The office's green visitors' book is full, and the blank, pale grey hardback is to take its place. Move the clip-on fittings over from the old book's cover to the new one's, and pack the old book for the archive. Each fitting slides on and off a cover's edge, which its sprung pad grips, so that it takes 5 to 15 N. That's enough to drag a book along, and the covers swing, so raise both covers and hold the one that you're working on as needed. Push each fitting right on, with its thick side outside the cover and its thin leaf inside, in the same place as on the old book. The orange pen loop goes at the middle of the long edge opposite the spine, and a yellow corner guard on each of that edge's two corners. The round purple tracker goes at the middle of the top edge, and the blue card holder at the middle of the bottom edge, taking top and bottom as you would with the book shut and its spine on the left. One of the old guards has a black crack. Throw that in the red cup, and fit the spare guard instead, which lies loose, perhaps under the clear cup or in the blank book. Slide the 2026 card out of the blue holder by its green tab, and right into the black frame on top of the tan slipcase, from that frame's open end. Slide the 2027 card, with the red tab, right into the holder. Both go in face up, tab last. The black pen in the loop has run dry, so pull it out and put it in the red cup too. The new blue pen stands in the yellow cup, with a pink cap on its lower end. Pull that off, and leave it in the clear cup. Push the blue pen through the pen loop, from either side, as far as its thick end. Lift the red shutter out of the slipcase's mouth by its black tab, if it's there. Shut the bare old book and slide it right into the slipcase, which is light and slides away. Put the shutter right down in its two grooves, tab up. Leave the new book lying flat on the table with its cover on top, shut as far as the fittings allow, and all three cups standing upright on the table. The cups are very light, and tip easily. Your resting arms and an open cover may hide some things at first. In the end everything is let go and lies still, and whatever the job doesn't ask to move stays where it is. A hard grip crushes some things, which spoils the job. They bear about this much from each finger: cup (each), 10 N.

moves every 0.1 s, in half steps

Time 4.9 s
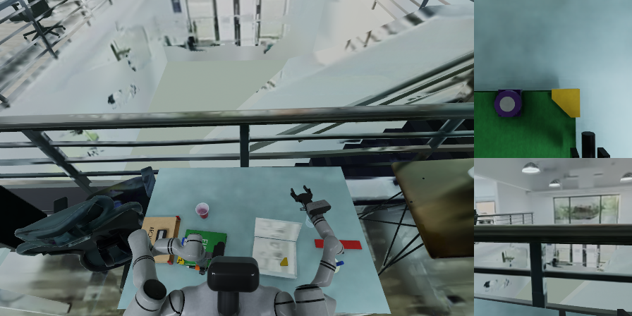C551 R571751400476523594597502524064e567744277 L454791316499600500488500401027e404717317

Re523494486 L506540498
R506500498 L502524498500500500473
L502508496500500500473
L502502500500500500484
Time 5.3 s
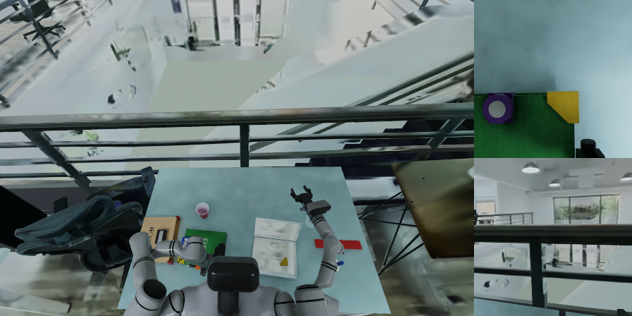C551 R571751400476523594597502524064e569744276 L455795316499600500488500401015e404719315

L502500498500500500485
L500500498500500500486
L500500500500500500486
L500486502
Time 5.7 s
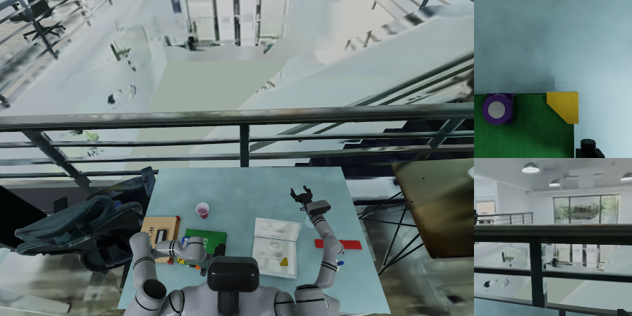C551 R571751400476524594597502524064e569743276 L455795316499600500488500401015e404719315

L500472504
L503454510
L501446514
Re516494493 L501440520
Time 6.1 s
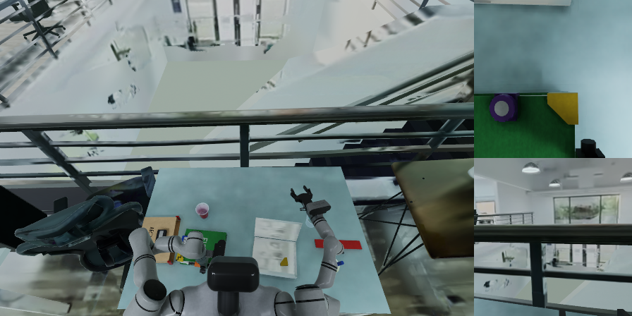C551 R571751400476523594597502524064e569743275 L455785317499600499489499401015e405715319

Re518494493 L500436526
R506500500 L500436532
L501438538
L503442542
